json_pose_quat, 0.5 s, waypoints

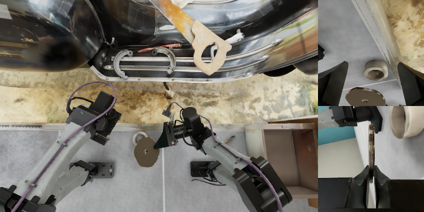R 113 -18 104, -20 94 -28, 1 -28 -96, 7. L 186 177 100, 2 11 -99, 89 -45 -3, 87. Camera 146 -1 824, 19 -4 -98, -1 -100 4
{"right": {"position": [0.113, -0.018, 0.104], "rotation": [0.596, -0.797, -0.067, 0.078], "gripper": 0.007}, "left": {"position": [0.186, 0.177, 0.100], "rotation": [0.042, -0.851, -0.521, -0.039], "gripper": 0.087}}

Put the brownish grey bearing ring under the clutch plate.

{"right": {"position": [0.157, 0.020, 0.098], "rotation": [0.633, -0.771, -0.047, 0.046], "gripper": 0.000}, "left": {"position": [0.186, 0.210, 0.135], "rotation": [0.001, -0.821, -0.570, -0.003]}}
